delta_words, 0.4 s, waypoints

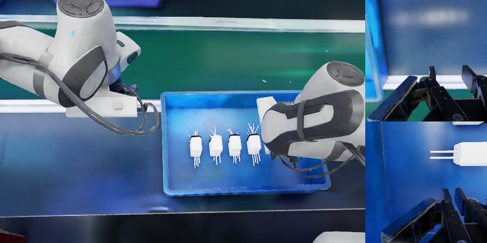R 300 814 330, -6 100 -4, -5 4 100, 14. L -136 718 388, 0 100 0, -100 0 -5, 42. Camera 857, 5 89 45, 100 -5 0

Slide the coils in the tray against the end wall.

R left 15 down 17 away 22 tipaway 0 close 1 L tipaway 0 close 1
